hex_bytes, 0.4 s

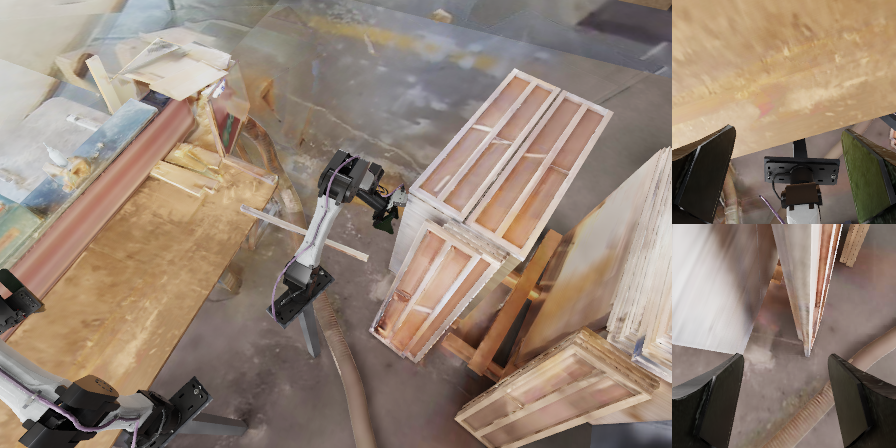R 212 1153 677, 78 52 -34, -33 -12 -94, 70. L -653 751 205, -36 87 34, 69 0 73, 87. Camera 1060, 0 86 50, 100 0 0

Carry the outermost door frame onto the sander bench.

7B379181577387C865312800800800800800800000
